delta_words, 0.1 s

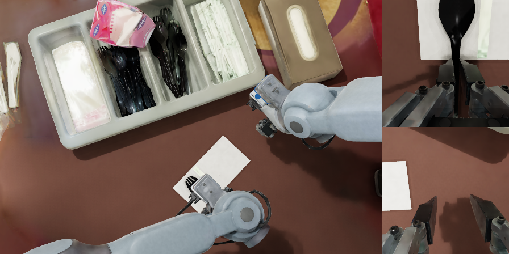R 174 1254 234, -13 98 12, 69 0 72, 40. L 52 1333 48, -13 99 11, 70 1 72, 8. Camera 1349, 0 99 17, 100 0 0

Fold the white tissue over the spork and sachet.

R right 0 tipaway 0 open 1 L right 3 up 1 tipaway 0 close 8
